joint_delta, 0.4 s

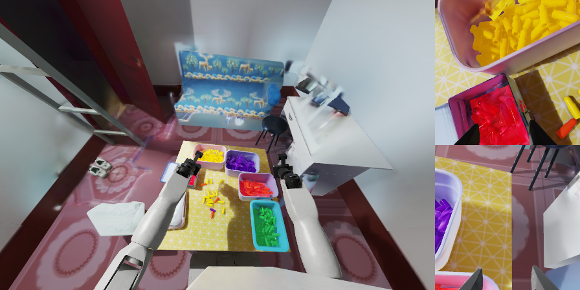R joints 6 -9 -1 97 0 -40 -1, 588 -310 264, 77 -12 -63, -1 -98 18, 35. L joints 5 21 -19 -87 -6 45 15, 620 206 225, 63 -11 -77, -47 -84 -26, 35. Torso joints -268. Base. Camera 159 61 1003, 63 0 -78, 0 -100 0

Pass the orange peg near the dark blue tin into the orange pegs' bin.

R500500500500500500500501 L620570340578432493678501 B500500500
